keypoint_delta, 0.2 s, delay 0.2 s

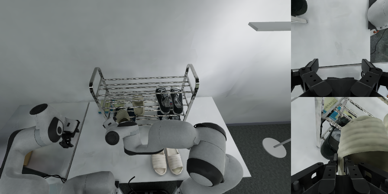R -217 853 448, -14 79 60, 80 -27 53, 10. L -458 767 321, 3 100 1, -5 1 -100, 85. Camera 1135, -1 76 65, 100 2 0

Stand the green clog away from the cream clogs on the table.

R506490477521514482497515479 L500500500500500500500500500
